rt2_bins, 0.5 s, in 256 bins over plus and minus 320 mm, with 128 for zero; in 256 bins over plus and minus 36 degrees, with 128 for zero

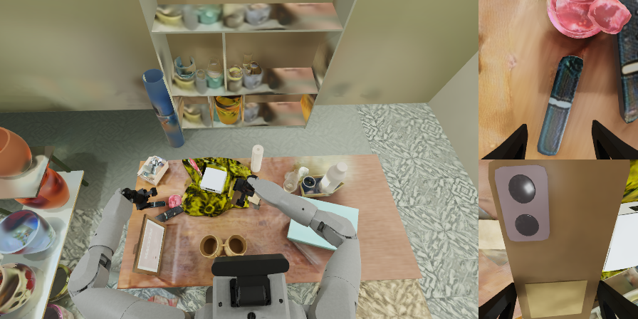R 621 -13 170, 25 19 -95, 31 91 26, 69. L 599 522 86, 19 -29 -94, -93 -36 -8, 55. Camera 80 36 1452, 50 -3 -87, -4 -100 1

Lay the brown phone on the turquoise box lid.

0 125 110 126 125 137 122 96 128 128 128 128 128 128 98
